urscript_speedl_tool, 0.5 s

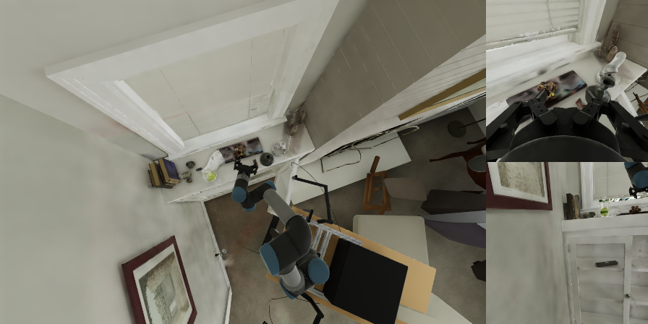R 32 1275 247, 19 59 78, 97 1 -24, 85. Camera 1393, 0 98 18, 100 0 0

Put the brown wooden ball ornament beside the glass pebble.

speedl(in_tool([-0.022, -0.137, -0.007, -0.25, -0.10, 0.17]), a=5)
rq_move(0)
